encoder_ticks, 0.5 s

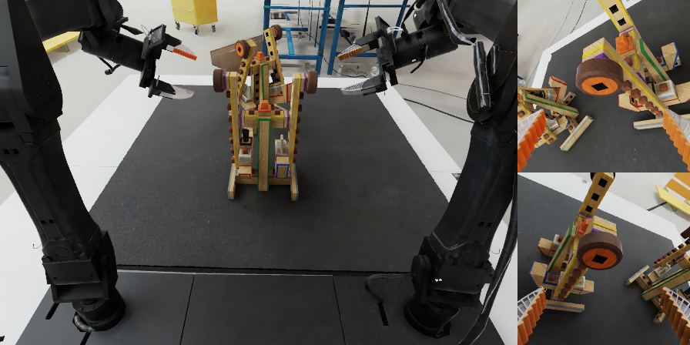R joints -2 105 105 -74 -61 -102, 392 -180 335, 25 85 -46, 89 -1 46, 90. L joints 7 99 95 -61 61 100, 389 172 329, 28 -85 -44, -84 1 -55, 89. Camera -218 11 557, 77 0 -64, 1 -100 1
2024,3239,3244,1200,1359,886,90,2123,3170,3130,1356,2739,3181,89

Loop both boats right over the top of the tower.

1990,3273,3320,1060,1338,780,90,2166,3192,3189,1243,2780,3276,90
